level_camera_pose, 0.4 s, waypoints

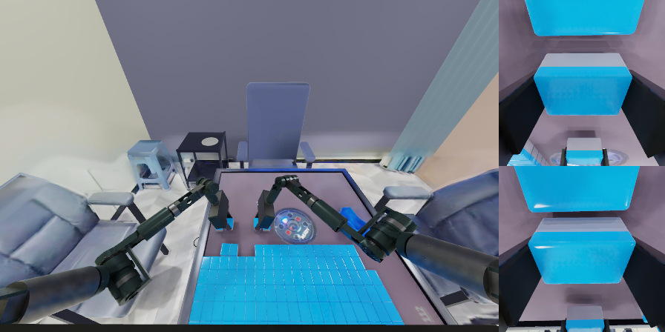R 38 730 497, -29 96 0, -2 0 -100, 51. L -105 729 496, 30 95 0, 1 -1 100, 51. Base. Camera 769, 0 61 80, 100 0 0
R510683374471596500498500400051 L474682374530595500501499600051 B500500500

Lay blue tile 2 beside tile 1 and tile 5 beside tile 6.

R509683375470595501498500400045 L473683374530595501500499600045
